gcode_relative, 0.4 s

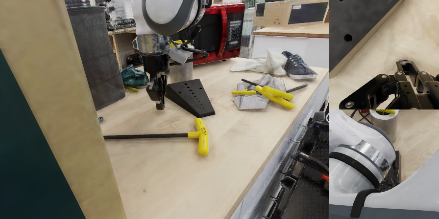R 587 246 24, -3 1 -100, -48 88 2, 15. Camera 207 577 293, 64 -59 -50, -71 -70 -8

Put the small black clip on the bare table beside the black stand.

G91 G1 X-0.2 Y5.9 Z-10.7 A0.0 B0.0 C0.0 S0.0
